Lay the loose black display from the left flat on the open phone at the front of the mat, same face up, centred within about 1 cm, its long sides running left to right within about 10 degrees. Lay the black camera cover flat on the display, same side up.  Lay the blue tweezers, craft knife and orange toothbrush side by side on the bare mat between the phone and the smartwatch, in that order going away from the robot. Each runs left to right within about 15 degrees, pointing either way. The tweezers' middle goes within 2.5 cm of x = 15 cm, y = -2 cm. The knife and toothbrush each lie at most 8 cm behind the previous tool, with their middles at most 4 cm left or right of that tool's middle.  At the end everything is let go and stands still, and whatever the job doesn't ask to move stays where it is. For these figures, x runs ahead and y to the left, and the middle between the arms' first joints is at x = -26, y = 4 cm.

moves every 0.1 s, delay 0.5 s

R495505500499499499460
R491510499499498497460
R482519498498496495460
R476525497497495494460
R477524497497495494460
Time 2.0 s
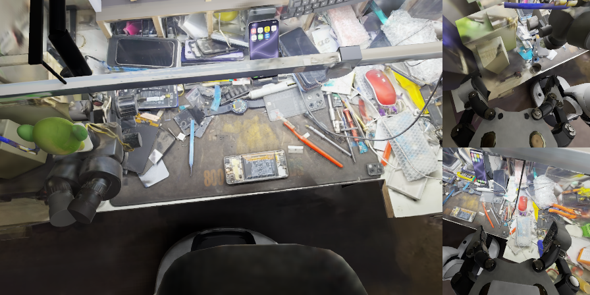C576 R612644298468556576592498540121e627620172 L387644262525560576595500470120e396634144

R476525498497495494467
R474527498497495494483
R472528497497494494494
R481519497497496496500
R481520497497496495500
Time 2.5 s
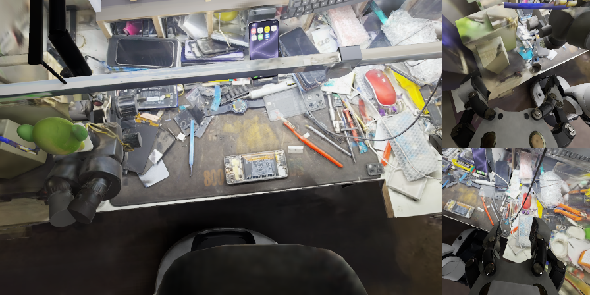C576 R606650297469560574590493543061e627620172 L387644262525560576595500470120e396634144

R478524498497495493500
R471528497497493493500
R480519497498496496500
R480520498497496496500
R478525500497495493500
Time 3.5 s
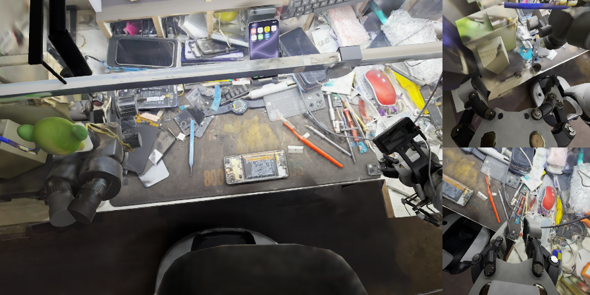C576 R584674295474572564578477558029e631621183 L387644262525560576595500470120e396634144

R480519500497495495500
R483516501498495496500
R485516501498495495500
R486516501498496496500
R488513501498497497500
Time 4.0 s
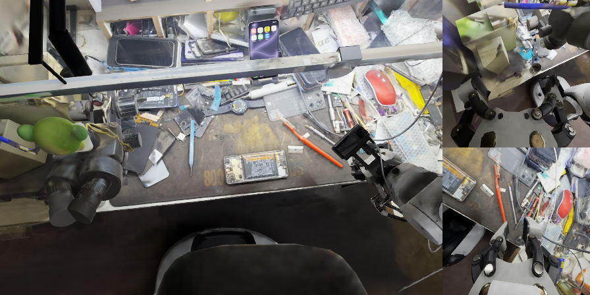C576 R574686295478579557569471566029e635627196 L387644262525560576595500470120e396634144

R491511500498498497500
R492509500498498498500
R495506500
R497505500499499499500
R497505500500499498500
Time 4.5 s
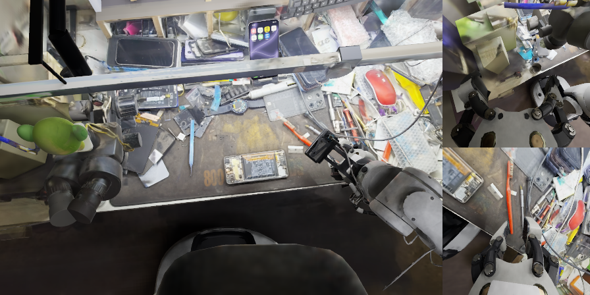C576 R566694296481583553561467572029e635636208 L387644262525560576595500470120e396634144

R496506500499499498500
R495506500
R496505500499499499500
R497505500
R499503500
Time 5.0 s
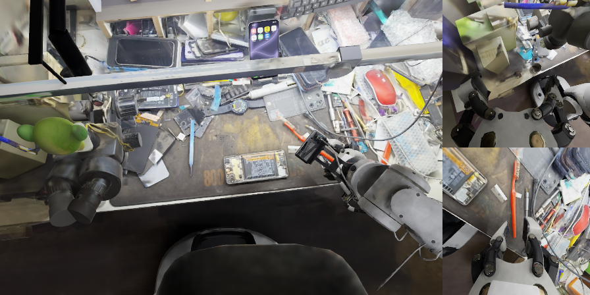C576 R564697296483584551558466574029e635640213 L387644262525560576595500470120e396634144

hold
hold
hold
R500505502
R500510504500499499500
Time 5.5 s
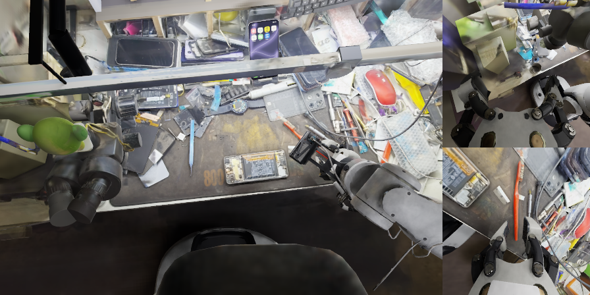C576 R562699296484585550556466575029e634643216 L387644262525560576595500470120e396634144

R498515507
R498518509
R497515507
R498510505
R498505503500500500472
R499502501500500500472
R499501499500500500485
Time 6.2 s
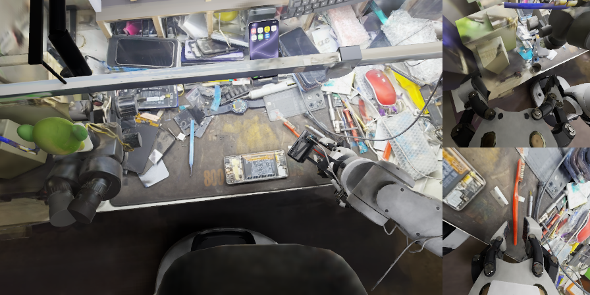C576 R562704299484585551555465576029e633645218 L387644262525560576595500470120e396634144

R500500499500500500492
R500500499500500500492
R499501499500500500492
R499497500
R499493500
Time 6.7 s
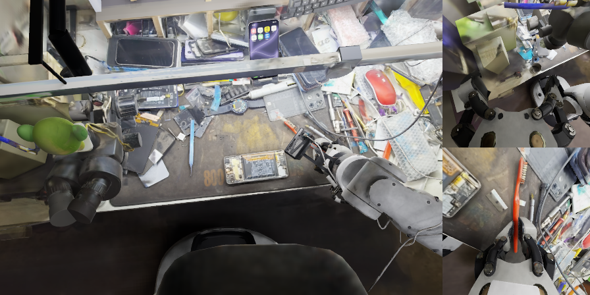C576 R561707301484585550555465576009e632647220 L387644262525560576595500470120e396634144

R499485500
R500478502
R501480503
R501485503
R500492501
R500495501
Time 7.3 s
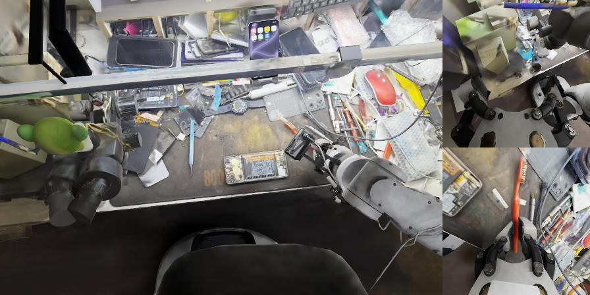C576 R561707300485585550555466576009e632647220 L387644262525560576595500470120e396634144

R500497501
R501497502
R500498502
R500498502
R500498501
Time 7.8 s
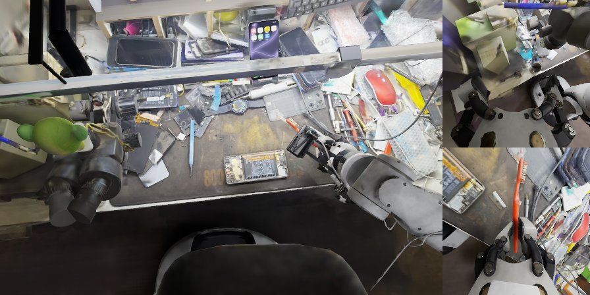C576 R561700300484585550555466576009e633646220 L387644262525560576595500470120e396634144

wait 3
R495500502500497500492
R490500504500495500492
R480501508500490500492
R471501511500486500492
R466501513499484501492
R465501513499484501492
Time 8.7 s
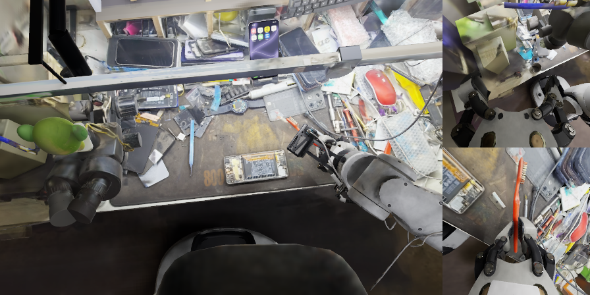C576 R561699300484585550555465576009e632646221 L387644262525560576595500470120e396634144

R475501510500489500492
R475501510500488500492
R470501511500485500492
R475501510500489501492
R475501510500489500492
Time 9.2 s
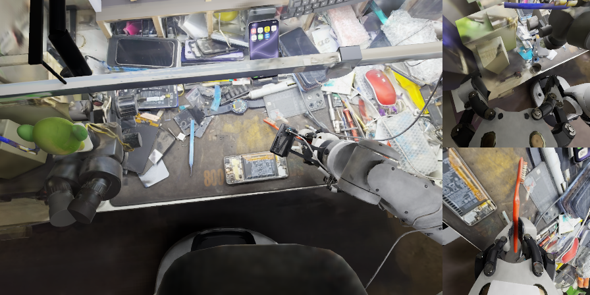C576 R550699304474585546538466586009e629652229 L387644262525560576595500470120e396634144

R470502512500485500492
R474501509500488500492e486499520
R478503509500491500492e486498518
R474505510500489500492
R478513508500492500492
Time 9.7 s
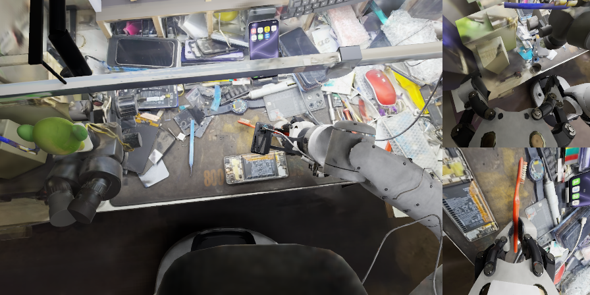C576 R534700309463585538516466593009e621657241 L387644262525560576595500470120e396634144

R486519505
R494518501
R498513498
R500507499499500500514
R500505499499500500514
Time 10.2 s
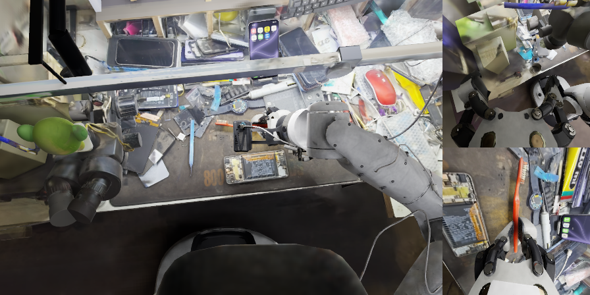C576 R522701314457585530497465594009e613658250 L387644262525560576595500470120e396634144

R500503499499500500511
R500502498
R500502498
R500502498
R500502499
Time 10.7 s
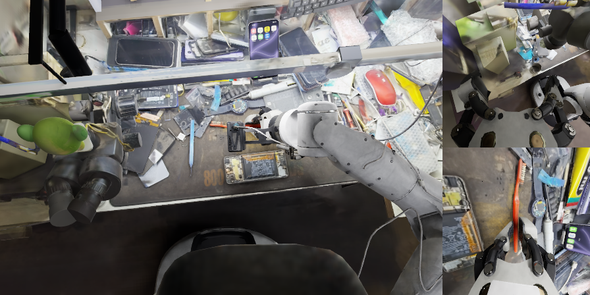C576 R518706315456585529495465594015e610661252 L387644262525560576595500470120e396634144

R501498498
R503495497
R505486498
R505479499
R503480501
R501486501
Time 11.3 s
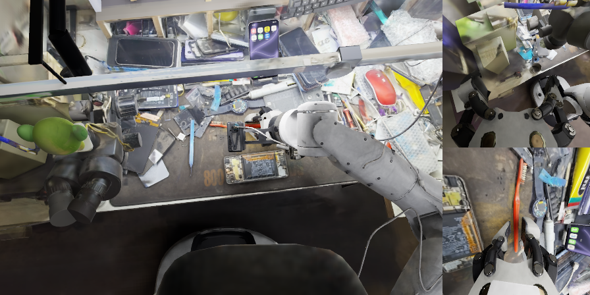C576 R518707315456585529495466594021e610661252 L387644262525560576595500470120e396634144

R501492501
R501496501
R501498502
R500498501
R500498501
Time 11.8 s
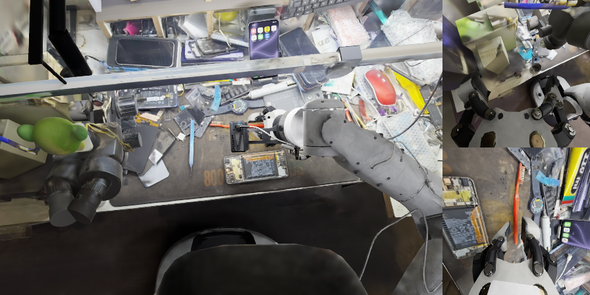C576 R520701314456585528494467594021e611658252 L387644262525560576595500470120e396634144

R500498501
R500498501
hold
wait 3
R506500498500502500500
R512500497500504500500
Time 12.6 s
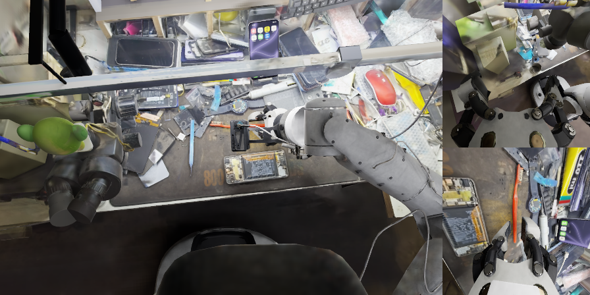C576 R520699314456585528494466594021e611658252 L387644262525560576595500470120e396634144

R524502493500508500500
R532503490500512500500
R527503491500509500500
R527503490499509500500
R532502489499512500500
R535502488500512499500
R535503488500512499500
R535503488499512500500
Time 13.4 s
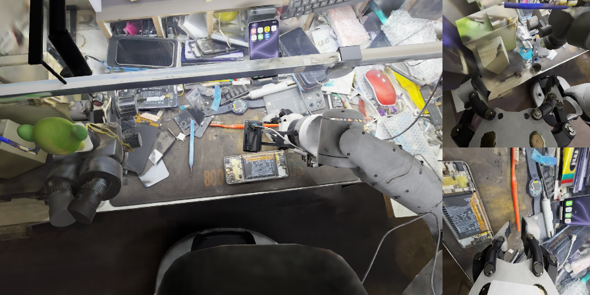C576 R530699312460585535507465593021e619656245 L387644262525560576595500470120e396634144

R534502488499512500500
R535502489500512500500
R535503488500512500500
R534503488499512499500
R520502492499507499500
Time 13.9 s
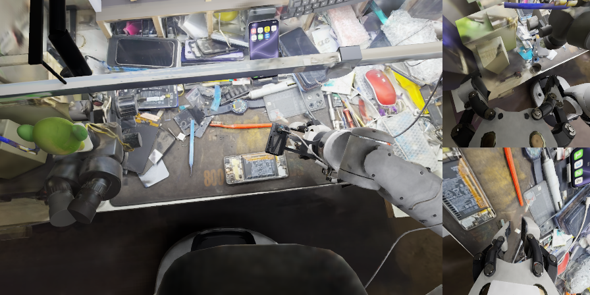C576 R546699307468585542526465590021e627651232 L387644262525560576595500470120e396634144

R516501494500506500500
R517501494500506501500
R518502494499506500500
R515503495499505500500
R511503495500504500500
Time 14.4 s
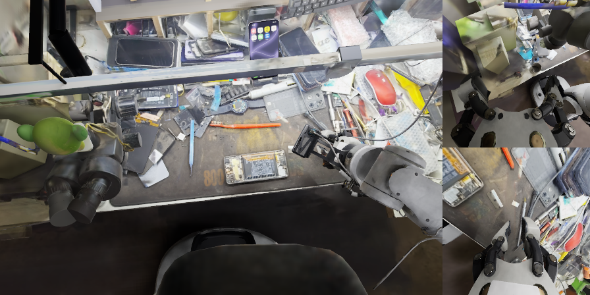C576 R562700303477585547544466583021e633644219 L387644262525560576595500470120e396634144

R509503495499504499500
R505502496
R504502498
R505501498500501500500
R506501498500502500500
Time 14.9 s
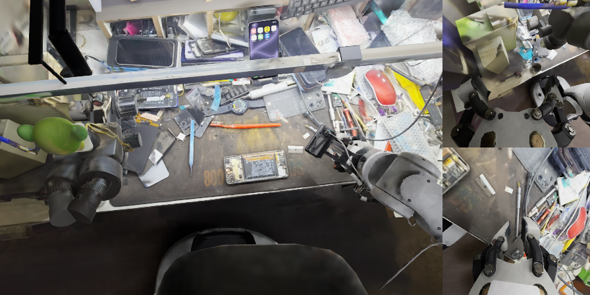C576 R571700301482585550553466577021e635639212 L387644262525560576595500470120e396634144

R506502497500502500500
R506503496499502501500
R504503497
R502502499
R501502499
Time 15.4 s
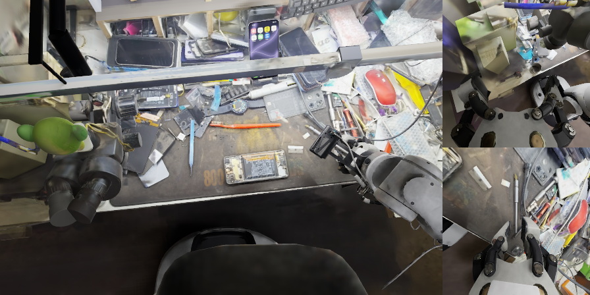C576 R574700300485585550555465576021e635637210 L387644262525560576595500470120e396634144

R501502499
R501502499
R501502499
hold
hold
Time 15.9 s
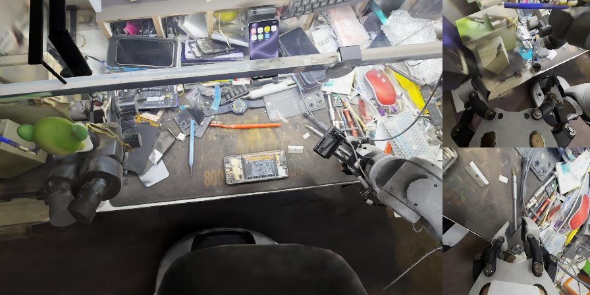C576 R575700299485585550557466575021e635636208 L387644262525560576595500470120e396634144

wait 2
R499505502
R498509505
R496514509
R495518511
R496515508
R498510505
R499504503501501500479
R499501501501501500479
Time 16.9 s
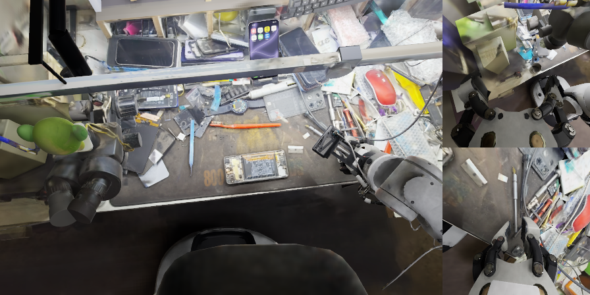C576 R575703300485585550557466575021e635637209 L387644262525560576595500470120e396634144

R498500500500499500490
R498500500500499500493
R498500500500500500493
R499500500500500500493
R499496500
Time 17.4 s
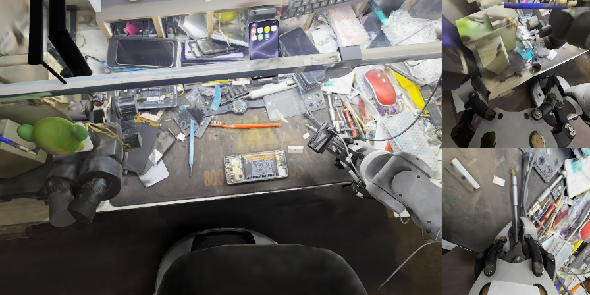C576 R575708303485585551558466574010e635641213 L387644262525560576595500470120e396634144

R499493500
R500484501
R501478502
R502480503
R502486502
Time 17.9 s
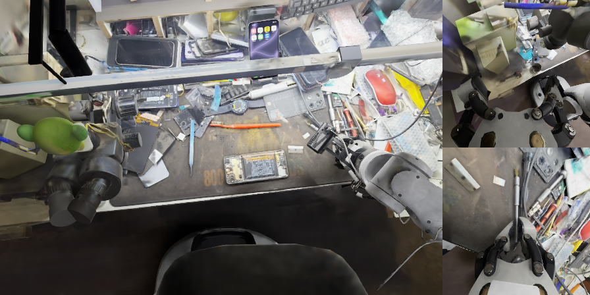C576 R574708303486585551558466574007e635641213 L387644262525560576595500470120e396634144

R502492501
R502496501
R502498501
R502498501
R502498501
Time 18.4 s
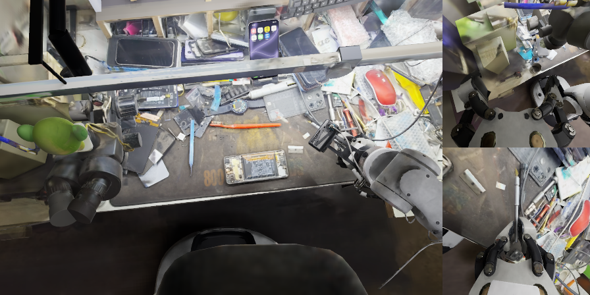C576 R574702303485585550558467575007e635640213 L387644262525560576595500470120e396634144

R502498501
R501499501
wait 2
R495499501500498500493
R490500502500496500493
R478500504500491500493
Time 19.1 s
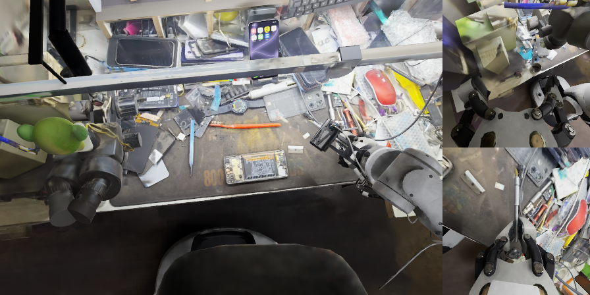C576 R574700303485585550558466574007e635640213 L387644262525560576595500470120e396634144

R469500505500488500493
R463500506501486500493
R463500506501485500493
R471501504500489501493
R472501505500489500494
R468502505500487500493
R470501504500489501493
